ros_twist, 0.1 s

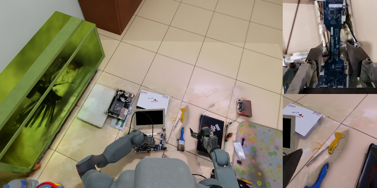R 417 -321 244, 78 23 -58, 28 -96 -2, 101. L 300 2 41, -3 -34 -94, -100 8 0, 37. Camera 55 53 1538, 42 2 -91, 3 -100 -1

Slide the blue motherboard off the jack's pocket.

right_twist: {linear: {x: 0.000, y: 0.000, z: 0.000}, angular: {x: 0.00, y: 0.00, z: 0.00}}
right_gripper: {position: 0.101}
left_twist: {linear: {x: -0.002, y: 0.000, z: -0.025}, angular: {x: 0.00, y: 0.00, z: 0.00}}
left_gripper: {position: 0.036}
